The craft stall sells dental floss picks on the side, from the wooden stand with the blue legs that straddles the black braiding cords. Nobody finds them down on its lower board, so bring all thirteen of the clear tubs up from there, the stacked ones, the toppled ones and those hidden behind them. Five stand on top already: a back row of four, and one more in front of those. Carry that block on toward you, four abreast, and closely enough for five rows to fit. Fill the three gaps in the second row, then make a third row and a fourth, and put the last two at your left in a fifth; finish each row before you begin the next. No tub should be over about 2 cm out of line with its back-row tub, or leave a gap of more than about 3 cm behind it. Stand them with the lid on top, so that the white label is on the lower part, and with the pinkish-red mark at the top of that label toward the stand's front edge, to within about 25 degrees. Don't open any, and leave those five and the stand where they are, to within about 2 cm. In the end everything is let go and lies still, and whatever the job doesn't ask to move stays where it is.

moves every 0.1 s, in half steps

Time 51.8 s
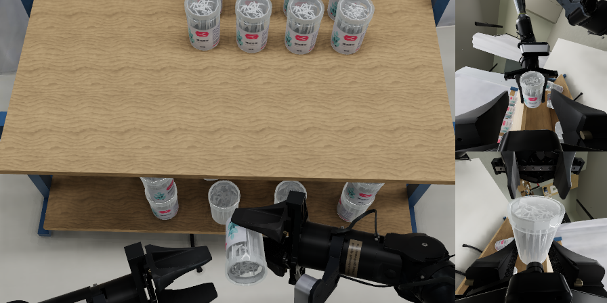C563 R502679310406519527492407537047 L495672293593506536508593464065

R498496500 L498506500
L498504500
hold
hold
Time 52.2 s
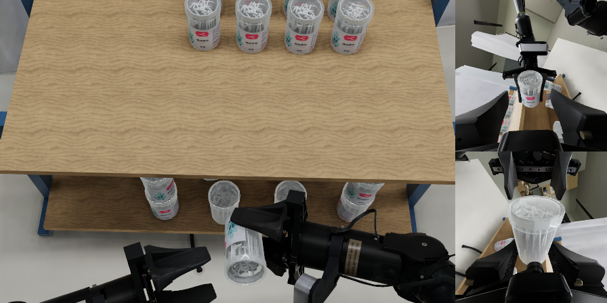C563 R502679310406519527492408537047 L494673293593507536508592463065

hold
hold
L516502507500500506500
L529502516497502510500
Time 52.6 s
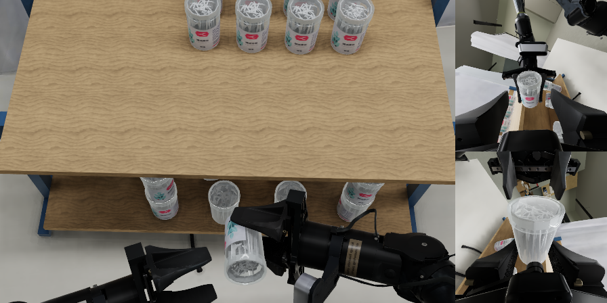C563 R502679310406519527493408537047 L495673293593507535507593463065

L544504525497500512500
L554506532499500512500
L550508529499498508500
L542506529
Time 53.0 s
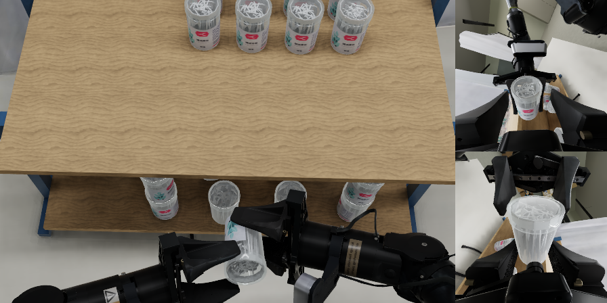C563 R502679310406519527493408537047 L502675296593514533500592461065

L532500524
L527500522
L517498517
L509498513
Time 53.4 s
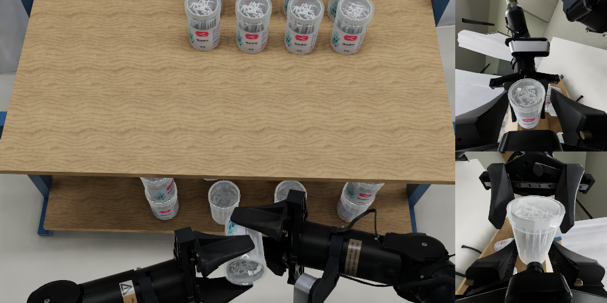C563 R502679310406519527493408537047 L507675298593514533500592461065

L505498510
L505498510
L503498510
L503498510
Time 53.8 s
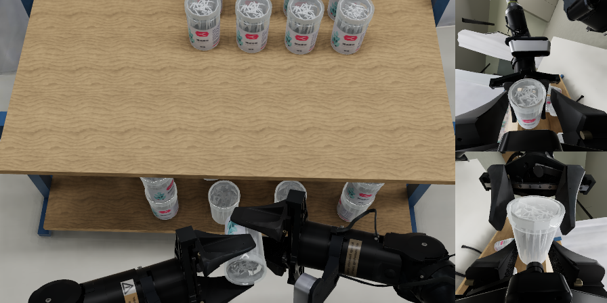C563 R502679310406519527493408537047 L507675298593514534501592462065

L503498508500498500460
L502498504500498500460
L502500502500500500460
L500502500500500500460
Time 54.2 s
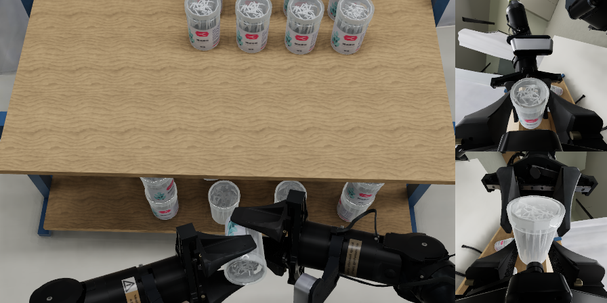C563 R502679310406519527492408537047 L507675299593513535501592462050

R502498500500500500519 L500500500500500500460
R502498498500500500519 L500500500500500500460
R512496497500500500515
R520496493
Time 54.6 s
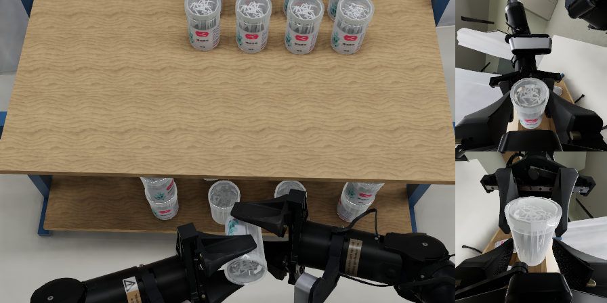C563 R503679310406519527493408538065 L507675299593514535501592462050

R539494487
R551494479
R566492474 L499488510494494496490
R576492473500500498500 L501478522487486491490
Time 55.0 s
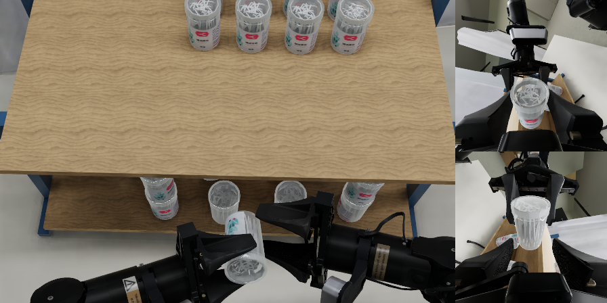C563 R512676308406518529494408538065 L507675300592514536502592460050

R571502481492512505500 L501466540477478486490
R563514490483522513500 L499456552471472482490
R548522503479530521500 L498454556467468480490
R539520513476534524500 L498456558465466480490
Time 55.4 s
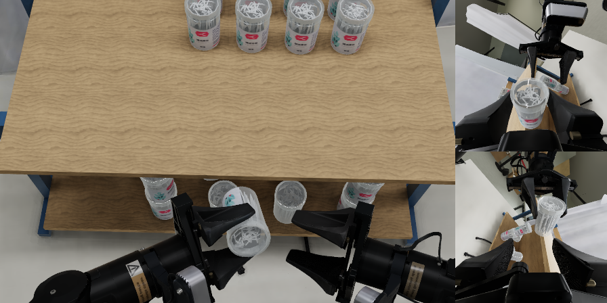C563 R521678307408514538506412546065 L508668308587511548517585450050

R535518520476536526500 L498458560465466480490
R534520526478538525500 L496460560465466480490
R534524528478538525500 L496464560463466479490
R534526526478538523500 L496466558463466481490
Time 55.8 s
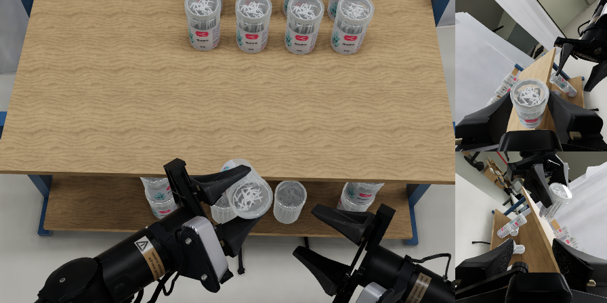C563 R526681311416506554530422555065 L507661318577513562537571440050

R534526524476536522500 L496472560465466482490
R534526524476536522500 L496476560465464484490
R536526524474536522500 L496482560467464486490
R536528524474536522500 L496484560467464484490
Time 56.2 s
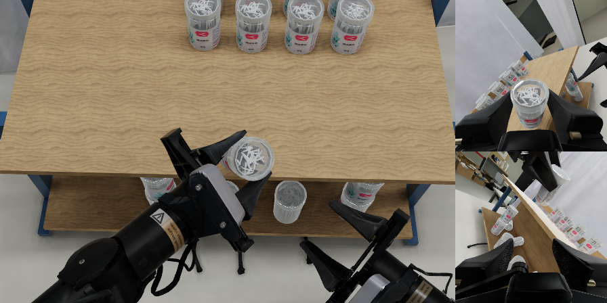C563 R531685315428504569551436557065 L507657328564519574555556438050

R538530525474536522500 L496488560467464484490
R538530525474536522500 L496490560469464482490
R540532525474534522500 L496494560471462480490
R540536525472534522500 L496494560475460478490
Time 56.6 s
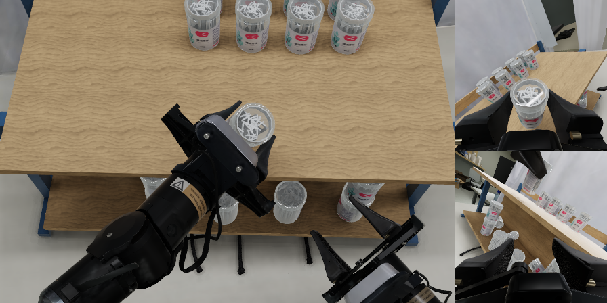C563 R536687318440503580569451553065 L508656336552526581571540442050

R540536525472534522500 L494496560479460479490
R540536525474534522500 L494496562483460479490
R542536525474536522500 L492496562485460479490
R545534523476536522500 L492496560488458477490
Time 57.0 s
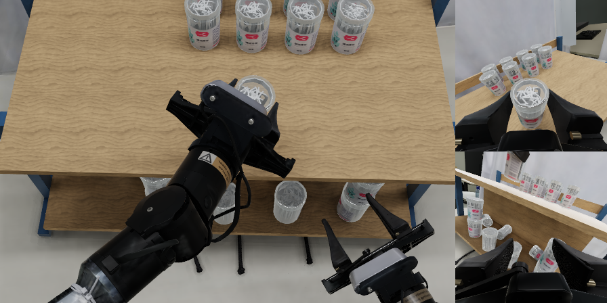C563 R543693323459510591587473542065 L508657348534532588588521458050

R545532519482536523500 L492496558489460477490
R543528517487534521500 L493496552493462478490
R531520512491524515500 L491494538497472486490
R527518510493522512500 L490494529499476488490
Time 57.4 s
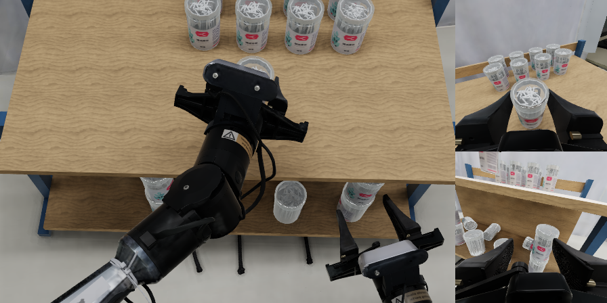C563 R549697326474514596595488527065 L508658356520535592597508476050

R522516507493518512500 L492490526501480490490
R520514507495518512500 L492490524501482490490
R516508505497512508500 L493490518502486494490
R512506505497510508500 L493490516502488496490
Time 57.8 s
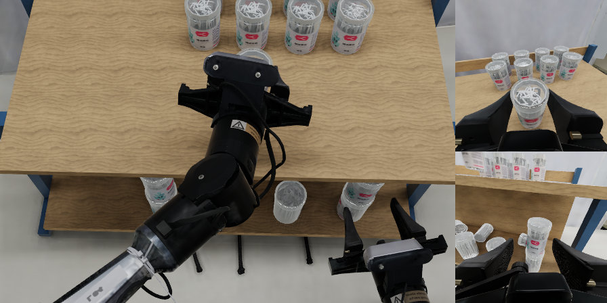C563 R552700327482516597598494519065 L508659359514535592599503484050

R510506507497510508500 L493490516502488494490
R510506507497512508500 L493488516502488494490
R510502507500510506500 L493490512502490496490
R508500507502510506500 L491488507504492498490
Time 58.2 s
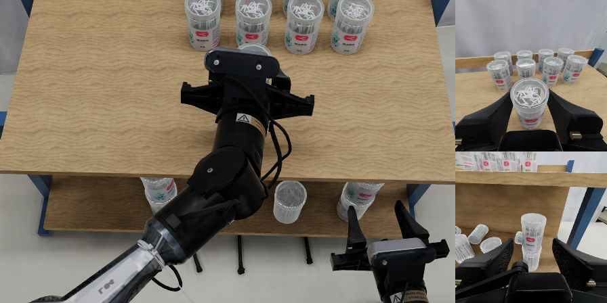C563 R555702328488519598599499512065 L508659361510536593599499489050

R502498504502504502500 L492488503504494500490
R498494504 L494488502
R496494504 L494486502
R496494504 L494486502
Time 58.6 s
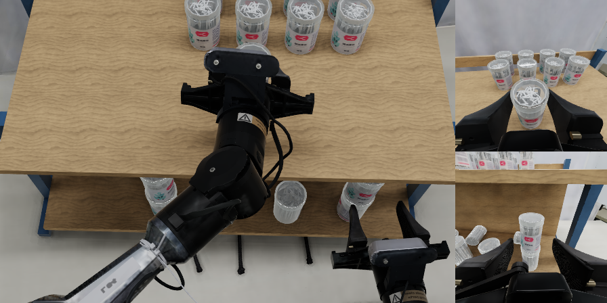C563 R555702328490519598600501510065 L507659362509536593600499491050

R496494502 L496488502
R496494502 L496492500
R496496502 L498496500
R498496502
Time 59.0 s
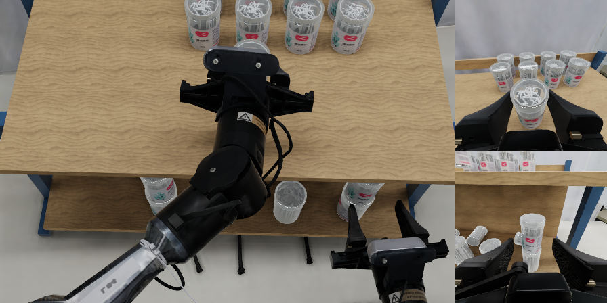C563 R555702328489518598599500511065 L507658362508534594600500492050

hold
hold
hold
hold
R499502516 L501502512
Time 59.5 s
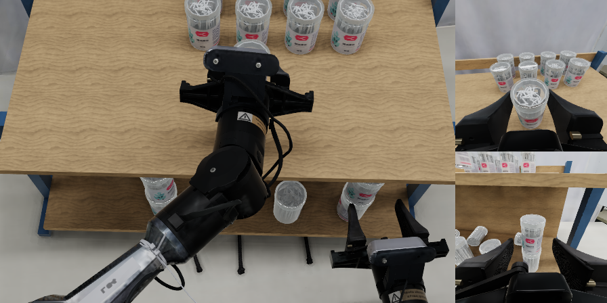C563 R555701328490518598599500511065 L507658362508534594600500492050

R496502532 L502504524
R493504550502500502500 L505510538502502500490
R490508559 L507520549
R490510553 L507524549
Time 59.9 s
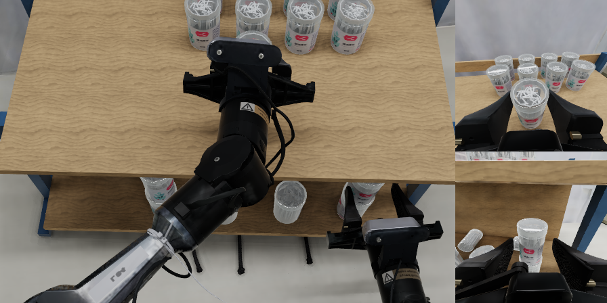C563 R554702335490517598600500510065 L508658366507533594600500492050

R491506545 L509524541
R494504532 L508520527
R496504526 L507518518
R499504514 L507512513
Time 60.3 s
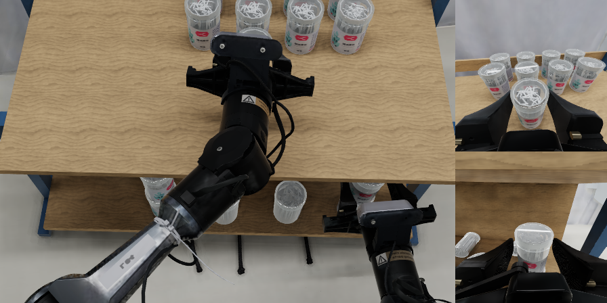C563 R553703342490517598599500510065 L508662371507534594600500492050

R500504506 L505506508
L503506508
L502504506
L502502506
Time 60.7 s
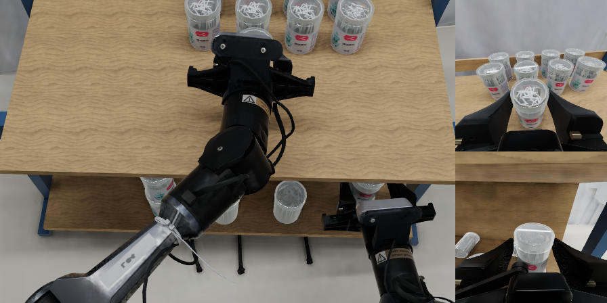C563 R553703343490517598599500510065 L509663371508534594600500492050

L502504506
R500500500500500500460 L502504506
R500502500500500500460 L502504504
R500500500500500500460 L502502500500500500514
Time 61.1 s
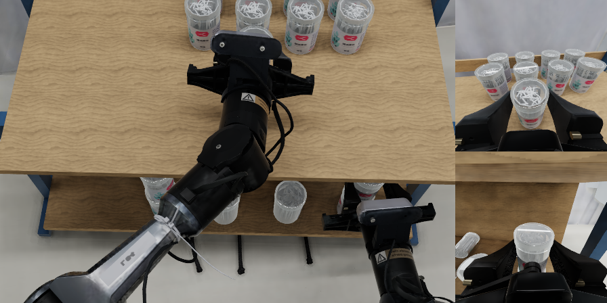C563 R553703343490517598599500510050 L509663372509533594600500491050

R500498500500500500460 L500500496502500500510
R501490492500500500460 L499494486502500500508
R501484484 L499490478
R504480466 L497480462
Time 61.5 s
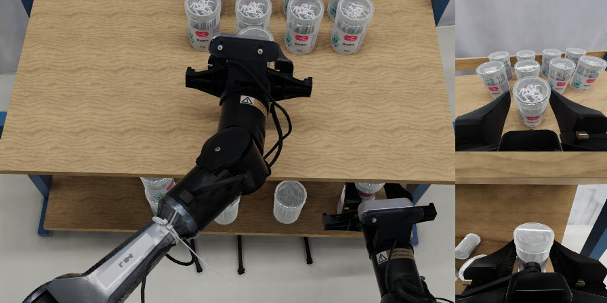C563 R553702342490516598599501510050 L508663371508533594600500491059

R507482448 L495474450
R507486430 L495472431
R505486420496498500490 L489474423498496502500
R500478418498496500490 L484488417496496502500
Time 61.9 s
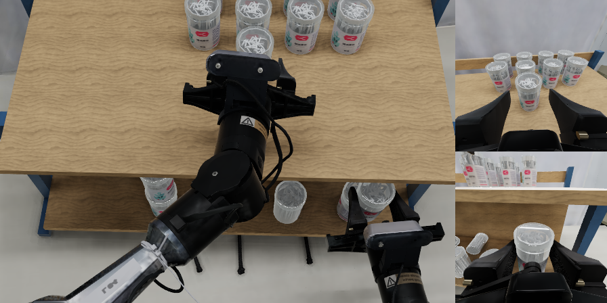C563 R553697332488515598599502512050 L508659360510533594599499490059

R495472420498496500490 L480502416496494504500
R487460431500494500490 L477518418496494504500
R484454443500494502490 L477524420496494504500
R481442461 L475528422496494504500
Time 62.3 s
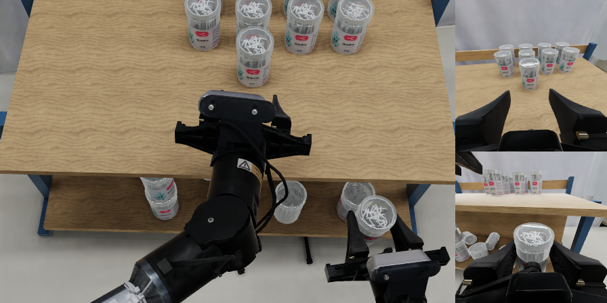C563 R549690321484514598599503516050 L506661347509535593600500490059

R478426474502496502490 L473530424498494504500
R479418485 L473534426498494504507
R477418490502496502490 L473534426498494504507
R476418498 L475536428498494504500
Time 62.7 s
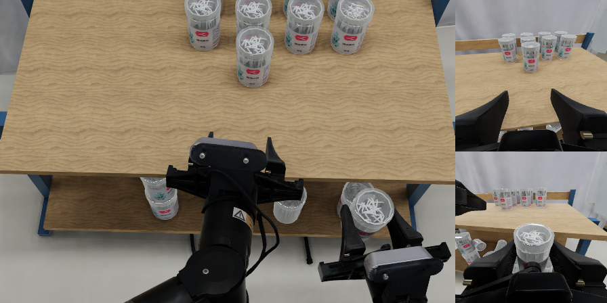C563 R545678319482513598598505517050 L504667336509537592600501490065

R474418502 L475540430498494504500
R469422514 L478548436498494504500
R466426522496494500490 L484554443498494504500
R461446541496496498490 L495560456498494502500
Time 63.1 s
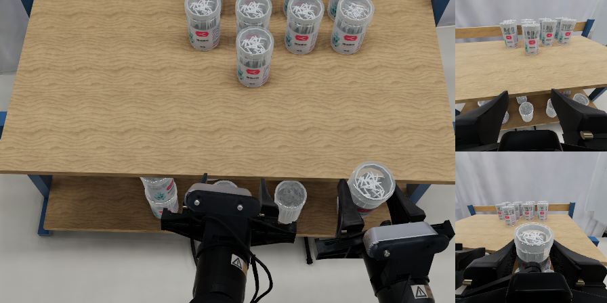C563 R542662322483511598598507516050 L502676324508540591600501491066

R460464557494496496490 L502564466498494500500
R459482569494496494490 L513566481496492500500
R459492573494494494490 L523572491496492502500
R461498576496494494490 L532570502496492504500
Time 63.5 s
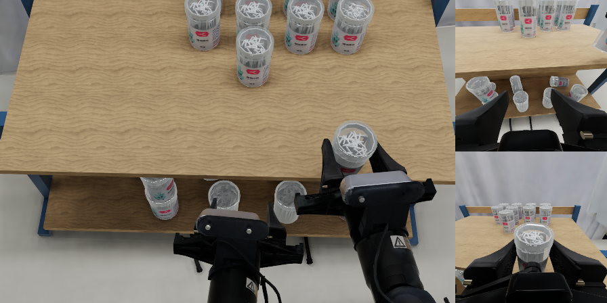C563 R537660334486515598599505513050 L506688321506544590600499493066

R463496578498494494490 L538566509496494506500
R463494578498494496490 L543560513496494504500
R463494578498494496490 L549554515496494502500
R467494576500494498490 L551554515496494500500
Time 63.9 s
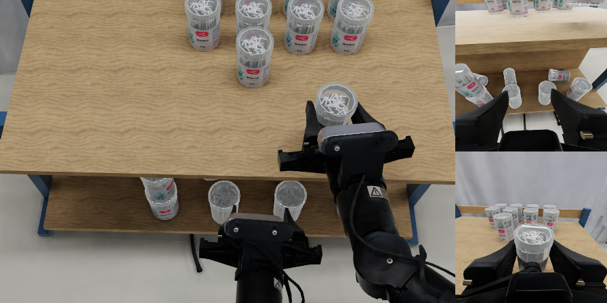C563 R532660348487517598599502513050 L513699323503547588600501496066

R469494570500494498490 L549554515494494500500
R475494546500494498490 L534538508
R480494533500494498490 L528534506
R482494525500494498490 L526530506
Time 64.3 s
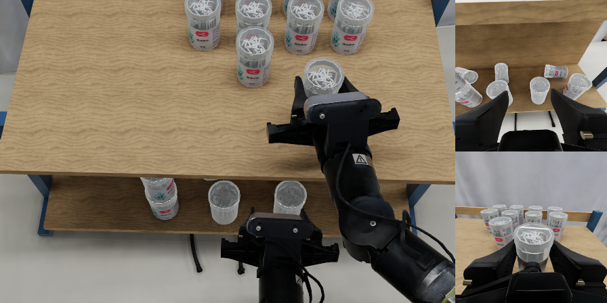C563 R530660357486518597599502514050 L519706326502549587600501498066

R484494525502494498490 L526530506498496500500
R485494517502494498490 L518522503
R485494511500494500490 L514518501
R485494509500494500490 L512516501500496498500
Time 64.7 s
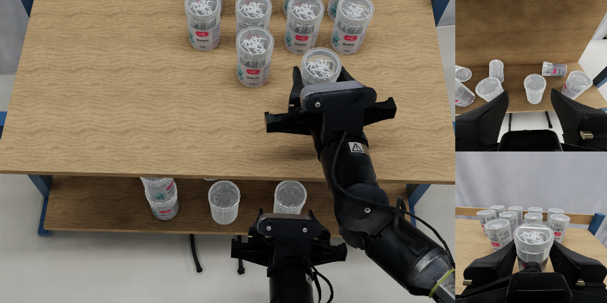C563 R529660361487517598599501513050 L522710327501550587600500498066

R487494507500494500490 L512516501
R487496507500494500490 L512514501
R488496505500494500490 L510510501
R488494501500494500490 L512510499
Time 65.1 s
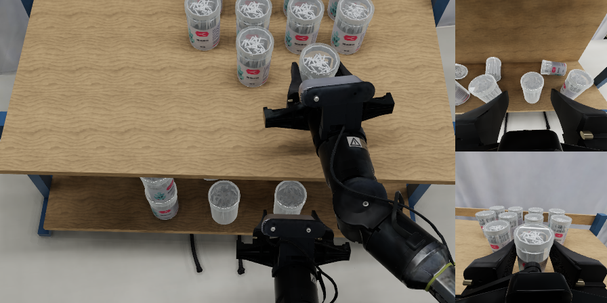C563 R529660362487517598599501513050 L524712327501550587600499499066

R490494499 L512510499
R490494497 L510508499500498500500
R490494497 L506504498
R490494497
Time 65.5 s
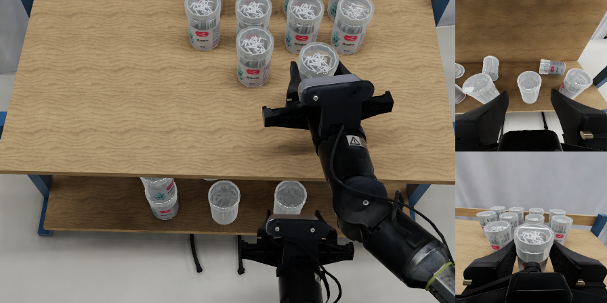C563 R528660362486517597599501514050 L525713328501550587600499500066

R492496497 L500502496
R496498498 L498502496
L498502496
hold
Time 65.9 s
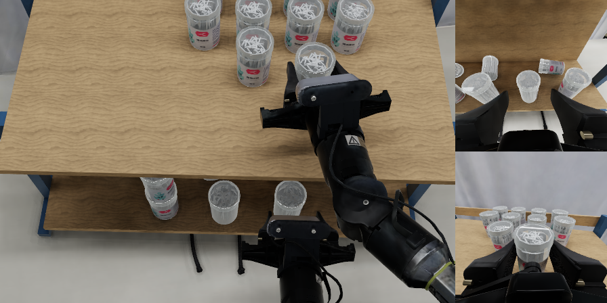C563 R527660362484517597599501516050 L526714327501550586600499499066

hold
L496498500
L496498502
L496498502
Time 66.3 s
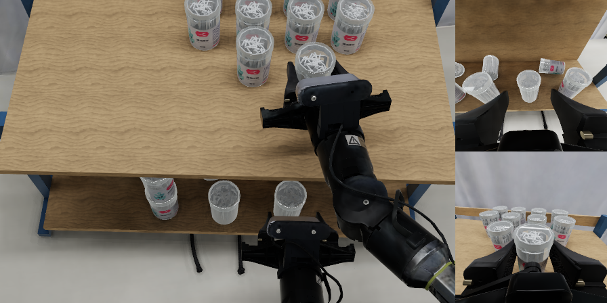C563 R527660362484517597599501516050 L526714327501550587600499500066

hold
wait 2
R499502512 L499508514500498500500
R496504524 L500516528500494500500
R491512542 L501524544500494500500
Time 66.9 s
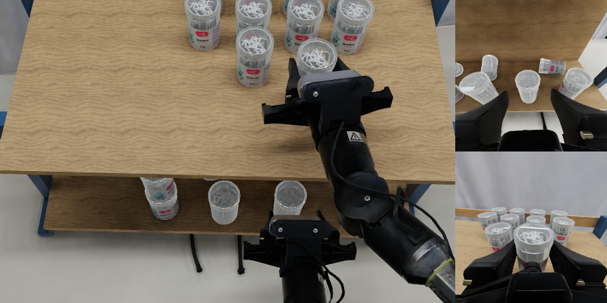C563 R528659364485517597599501515050 L526715329499550587600499501066

R486520553502500498490 L496530558500494500500
R487526549 L496528556
R489526541 L501522546
R490524529 L506516534
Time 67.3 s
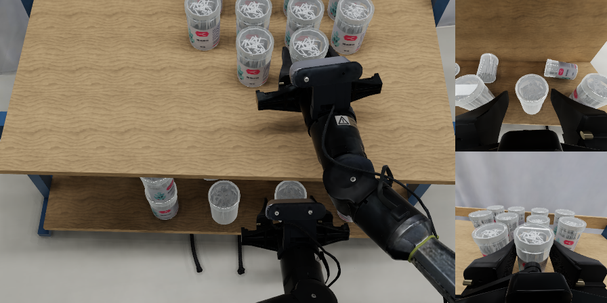C563 R526663371484517597599500516050 L525720337495551586600500506066

R493522520 L508510529
R495516512 L509504521
R495510508 L507500513
R498510506 L507498509
